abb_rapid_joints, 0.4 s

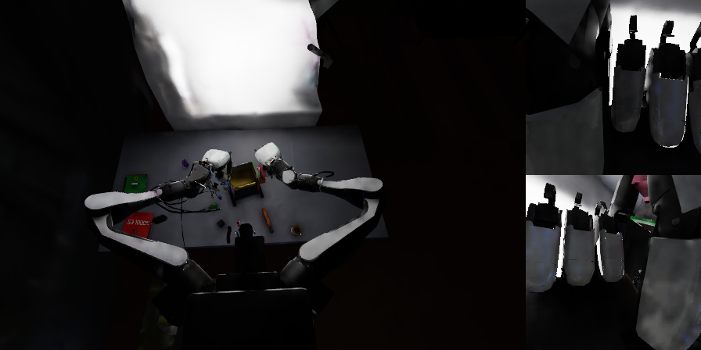R joints -27 -64 52 -116 -29 50, 461 -82 110, -1 44 -90, -91 -39 -17, 16, tips 40 94 69, 41 52 75, 24 76 9, 40 74 -4, 55 73 -17. L joints 23 -56 44 -83 -31 127, 419 73 136, -11 -70 -70, 97 -23 7, 0, tips 34 -83 67, 32 -56 70, 19 -71 12, 33 -72 -1, 47 -71 -13. Camera -169 -33 1194, 48 -3 -88, -4 -100 1
T_ROB_R: MoveAbsJ [-27.0,-64.0,52.3,-115.6,-28.8,49.5], vmax, fine, tool0;
T_ROB_R: g_MoveTo 15.8;
T_ROB_R: Set_thumb [39.9,94.3,68.6];
T_ROB_R: Set_index [41.3,52.0,75.0];
T_ROB_R: Set_middle [23.8,75.8,8.7];
T_ROB_R: Set_ring [40.0,74.4,-4.0];
T_ROB_R: Set_little [54.9,72.5,-16.8];
T_ROB_L: MoveAbsJ [22.5,-55.9,43.6,-82.8,-30.8,126.6], vmax, fine, tool0;
T_ROB_L: g_MoveTo 0.0;
T_ROB_L: Set_thumb [33.7,-82.7,67.4];
T_ROB_L: Set_index [31.7,-56.1,69.7];
T_ROB_L: Set_middle [18.8,-71.1,11.6];
T_ROB_L: Set_ring [33.1,-72.0,-1.0];
T_ROB_L: Set_little [47.2,-71.1,-13.4];

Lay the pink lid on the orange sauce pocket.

T_ROB_R: MoveAbsJ [-28.5,-65.2,53.0,-117.9,-29.3,51.4], vmax, fine, tool0;
T_ROB_R: g_MoveTo 0.0;
T_ROB_R: Set_thumb [39.9,94.5,68.6];
T_ROB_R: Set_index [41.3,51.9,75.1];
T_ROB_R: Set_middle [23.8,75.8,8.8];
T_ROB_L: MoveAbsJ [23.1,-56.1,43.7,-83.2,-30.1,126.7], vmax, fine, tool0;
